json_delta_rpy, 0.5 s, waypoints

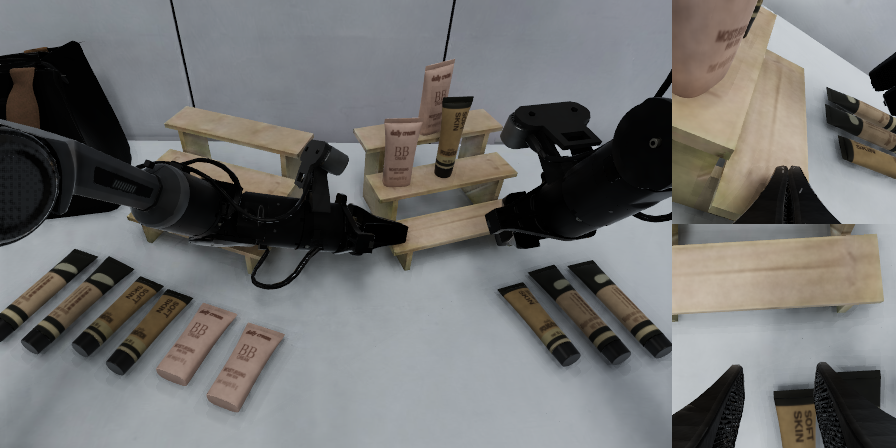R 394 -221 94, 50 16 -85, 25 -97 -3, 36. L 434 -95 54, 18 -94 -28, -83 -30 47, 0. Camera 29 -13 439, 74 -2 -68, -1 -100 1

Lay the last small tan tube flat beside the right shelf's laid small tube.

{"right": {"position": {"x": 46.6, "y": 31.9, "z": 62.5}, "rotation": {"roll": 11.1, "pitch": -36.8, "yaw": -7.2}, "grip": 0.40}, "left": {"position": {"x": -0.2, "y": 1.9, "z": -10.7}, "rotation": {"roll": 1.5, "pitch": 0.8, "yaw": 0.5}}}
